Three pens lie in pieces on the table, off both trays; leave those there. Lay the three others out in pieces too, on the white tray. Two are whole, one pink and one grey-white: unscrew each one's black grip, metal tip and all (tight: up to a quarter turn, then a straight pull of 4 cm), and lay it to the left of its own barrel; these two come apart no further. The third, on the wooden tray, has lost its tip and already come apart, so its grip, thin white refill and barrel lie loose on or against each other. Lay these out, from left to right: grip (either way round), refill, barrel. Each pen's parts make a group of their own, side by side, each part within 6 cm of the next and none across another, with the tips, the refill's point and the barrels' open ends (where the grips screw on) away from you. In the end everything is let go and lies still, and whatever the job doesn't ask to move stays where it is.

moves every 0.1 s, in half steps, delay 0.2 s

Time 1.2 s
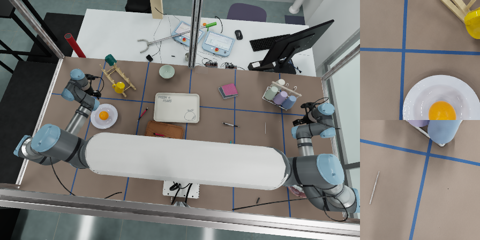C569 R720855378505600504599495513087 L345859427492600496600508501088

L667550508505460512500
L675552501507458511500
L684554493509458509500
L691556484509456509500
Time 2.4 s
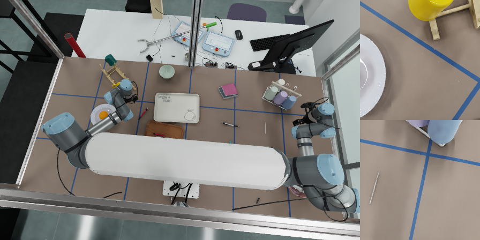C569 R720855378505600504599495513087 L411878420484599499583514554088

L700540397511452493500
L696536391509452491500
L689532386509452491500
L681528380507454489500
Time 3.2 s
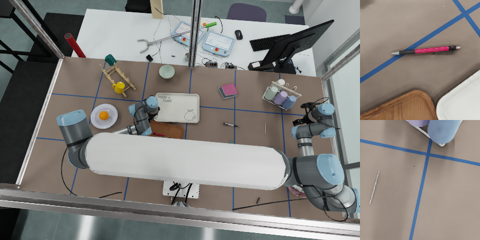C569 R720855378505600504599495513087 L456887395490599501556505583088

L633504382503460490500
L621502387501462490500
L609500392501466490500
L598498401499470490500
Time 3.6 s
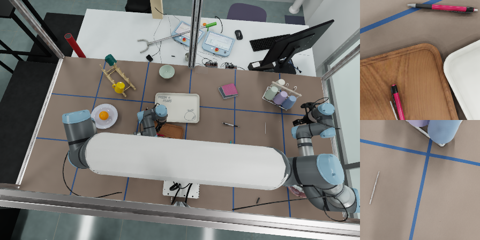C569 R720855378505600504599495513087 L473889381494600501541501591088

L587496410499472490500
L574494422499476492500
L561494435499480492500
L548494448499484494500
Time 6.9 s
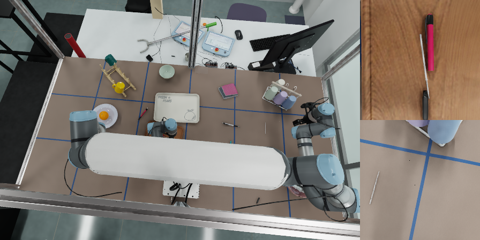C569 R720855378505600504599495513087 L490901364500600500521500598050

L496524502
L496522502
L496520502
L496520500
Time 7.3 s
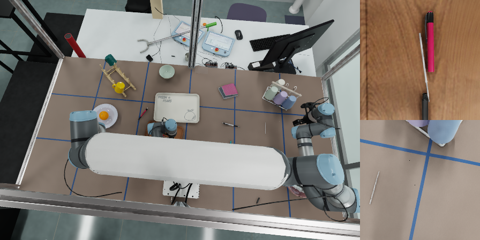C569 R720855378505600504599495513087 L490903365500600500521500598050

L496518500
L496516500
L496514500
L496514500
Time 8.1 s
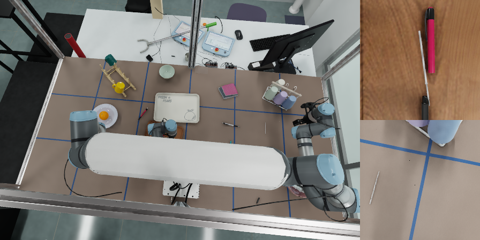C569 R720855378505600504599495513087 L490906365500600500521500598050

L496512500
L496512500
L496512500
L496512500
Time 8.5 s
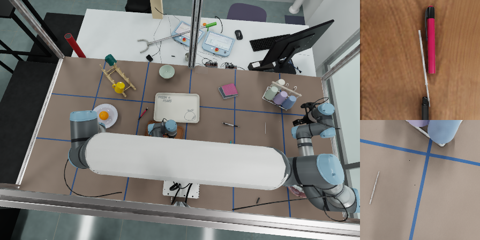C569 R720855378505600504599495513087 L490907365500600500521500598050

L496512500
L496512500
L496510500
L496508500
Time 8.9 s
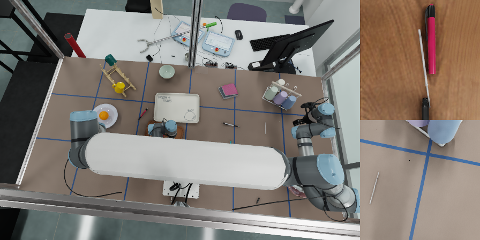C569 R720855378505600504599495513087 L490908365500600500521500598050

L498506500
L498504500
L498504500
hold
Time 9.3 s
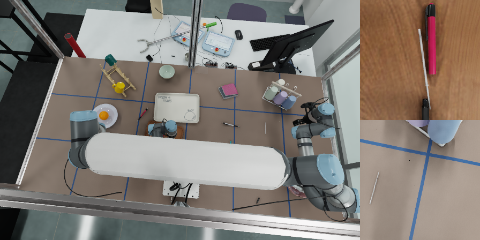C569 R720855378505600504599495513087 L490909365500600500521500598050

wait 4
L500500500
L500502500
L500504500
L500506500
L500504500
hold
hold
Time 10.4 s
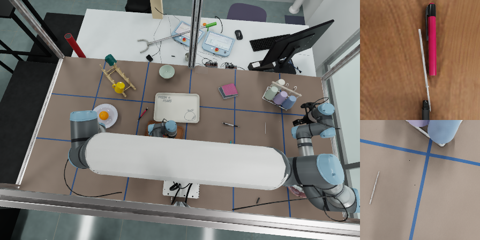C569 R720855378505600504599495513087 L490910365500600500521500598050

hold
hold
L500500500500498500460
L500500500500498500460
L500500500500498500460
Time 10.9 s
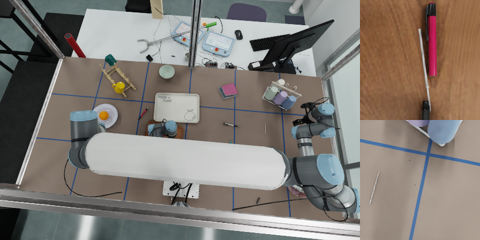C569 R720855378505600504599495513087 L490910365500600500521500598050

hold
L500500500500500500464
L496496500500500500479
L496496500500500500490
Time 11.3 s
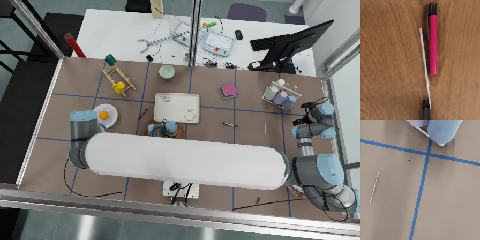C569 R720855378505600504599495513087 L490910365500600500520500598010

L496496500500500500490
L498498500500500500491
L500498500500500500491
L500498500500500500491
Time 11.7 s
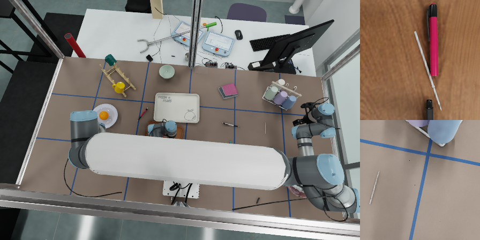C569 R720855378505600504599495513087 L490910365500600500520500598009

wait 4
L500488500
L500478500
L498468504500504500491
L497462508500508500491
L493462517500516500491
L490464523500520500491
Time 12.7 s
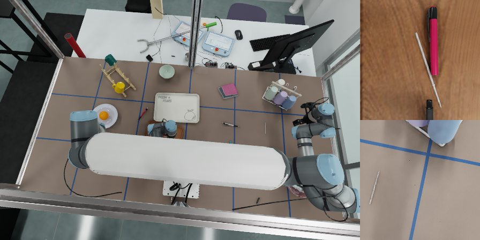C569 R720855378505600504599495513087 L490907365500600500521500598009

L486470529500524500491
L485474535500526500491
L483480540500528500491
L481484542500528500491
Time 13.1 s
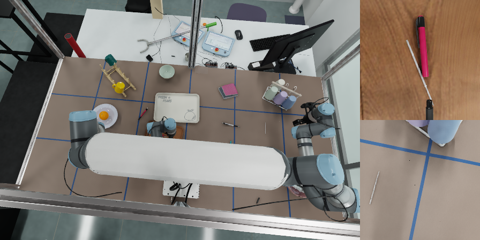C569 R720855378505600504599495513087 L489903367500600500529500596009

L482488544500530500491
L480492544500530500491
L480494544500530500491
L480498544500528500491
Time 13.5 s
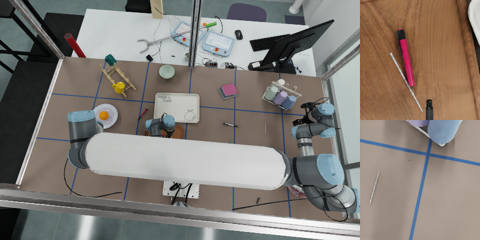C569 R720855378505600504599495513087 L486901372500600500540500592009

L480498544500528500491
L480500546500528500491
L480500546500528500491
L480500546500528500491
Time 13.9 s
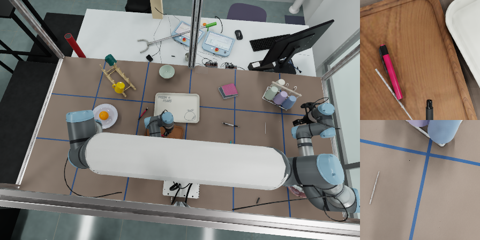C569 R720855378505600504599495513087 L484900377500600500551500586009

L480500546500528500491
L480500546500530500491
L480500546500530500491
L480500544500530500491
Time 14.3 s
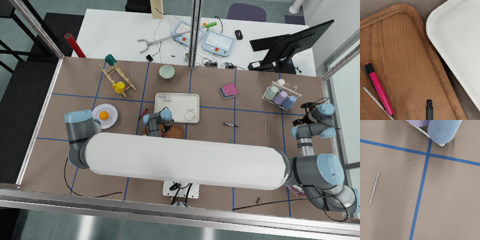C569 R720855378505600504599495513087 L482900382500600500561500580009

L480500544500528500491
L480500544500528500491
L480500546500528500491
L480500546500528500491
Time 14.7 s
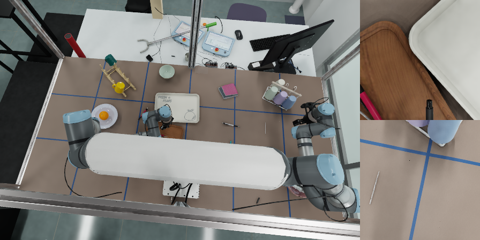C569 R720855378505600504599495513087 L480900387500600500570500572009

L480500546500530500491
L480500546500530500491
L480498546500530500491
L480498546500528500491
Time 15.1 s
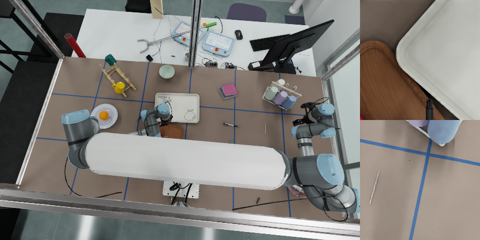C569 R720855378505600504599495513087 L477900393500600500578500563009

L482498546500528500491
L482498546500528500491
L484498546500528500491
L484498546500530500491
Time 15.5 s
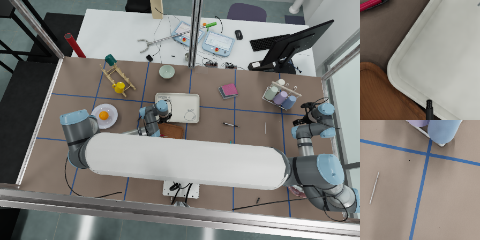C569 R720855378505600504599495513087 L474900398500600500585500553009

L484498546500530500491
L482498546500530500491
L482498546500530500491
L482498546502528500491
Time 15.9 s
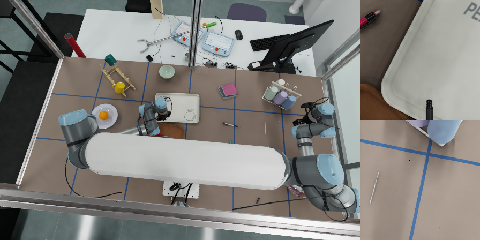C569 R720855378505600504599495513087 L472900403500600500591500542009

L482498546502528500491
L484498546502528500491
L484498546500528500491
L484498548500530500491
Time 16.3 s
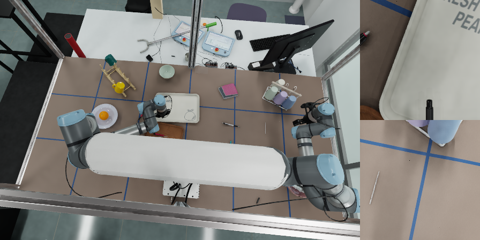C569 R720855378505600504599495513087 L470899408500600500595500531009

L484498548500530500491
L482500548500530500491
L482502546500530498491
L484504544500528498491
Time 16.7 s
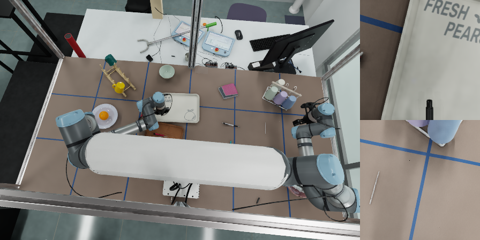C569 R720855378505600504599495513087 L468899413499600500598501519009

L487504535500522498491
L489506533500520500491
L491508531500520500491
L490508529500518500491
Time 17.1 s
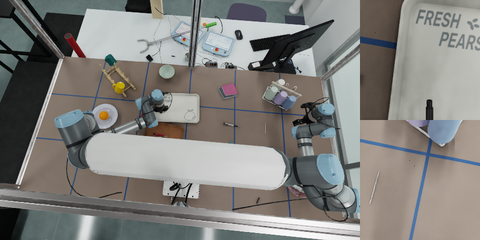C569 R720855378505600504599495513087 L465900418500600500600500509009

L492512525500518500491
L494514523500516500491
L494516521500516500491
L496516518500514500491
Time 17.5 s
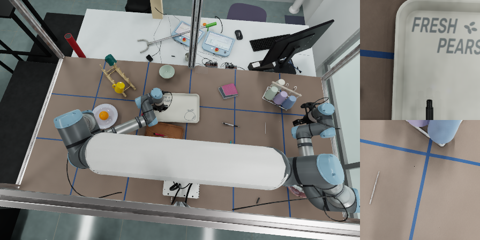C569 R720855378505600504599495513087 L464901421500600500600500501009

L497516514500512500491
L497516512500510500491
L499514508502508500491
L499514508502508500491
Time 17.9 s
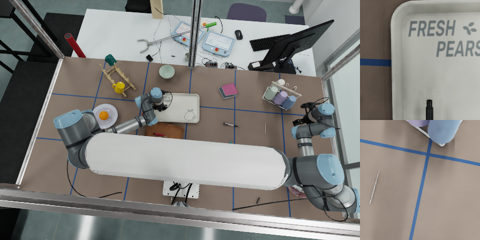C569 R720855378505600504599495513087 L463903422500600500600500496009

L501512506502506500491
L501514506500506500491
L502512504
L502512502
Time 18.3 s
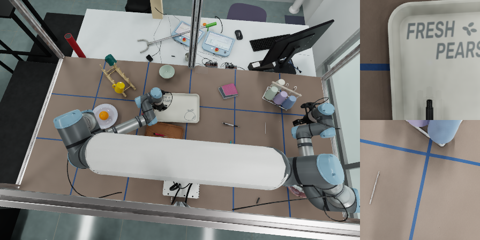C569 R720855378505600504599495513087 L463905423500600500600500493009

L504510500
L504510500
L504510498
L504510498
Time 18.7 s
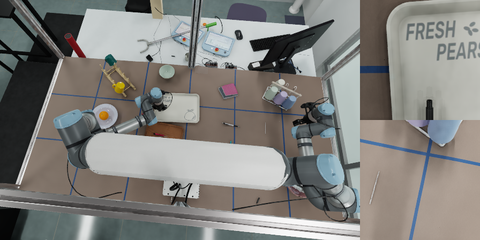C569 R720855378505600504599495513087 L463906424499600500600501492009

L504510498
L504510500
L504510500
L504510500
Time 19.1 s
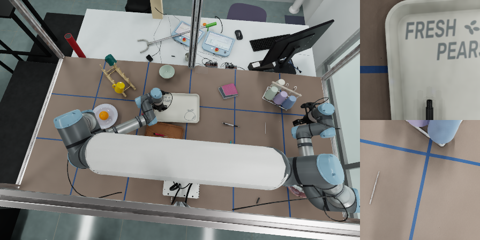C569 R720855378505600504599495513087 L463907423499600500600501492009

L504510500
L504510500
L504508500
L504506500
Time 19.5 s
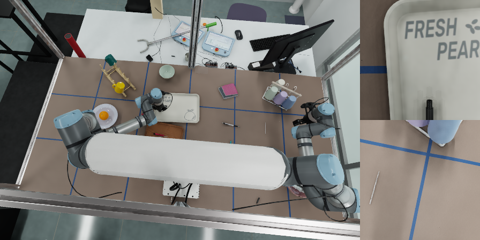C569 R720855378505600504599495513087 L463908424499600500600500492009

L504504500
L504502500
hold
hold
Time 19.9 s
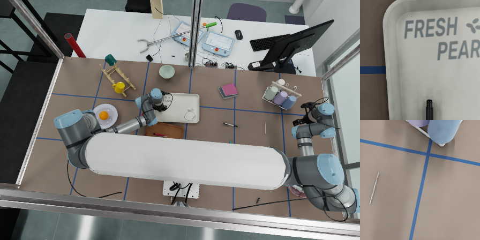C569 R720855378505600504599495513087 L463909424500600500600500492009

hold
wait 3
L498500500500500500514
L498498500500500500511
L498488500500500500511
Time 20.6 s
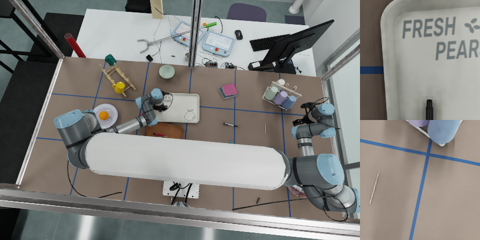C569 R720855378505600504599495513087 L463909424500600500600500491009

L500476500500500500511
L500466498500506500500
L498460496500510500500
L497460490500520500500
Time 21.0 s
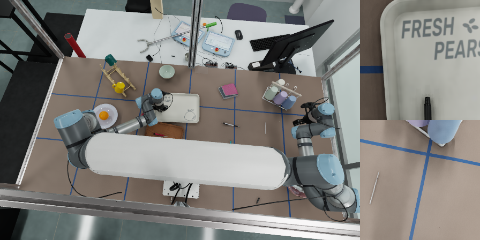C569 R720855378505600504599495513087 L464907423500600500600500491020

L497460484500526500500
L498466476500532500500
L497470468500534500500
L499478464500536500500
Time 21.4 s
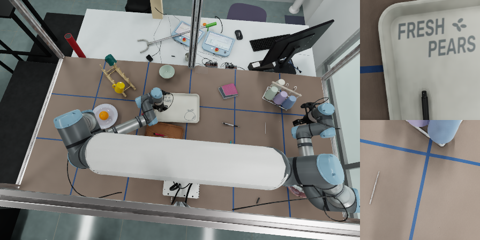C569 R720855378505600504599495513087 L464903422500600500598500483020

L500484458500536500500
L502490454500536500500
L502494454500536500500
L502498454500538500500
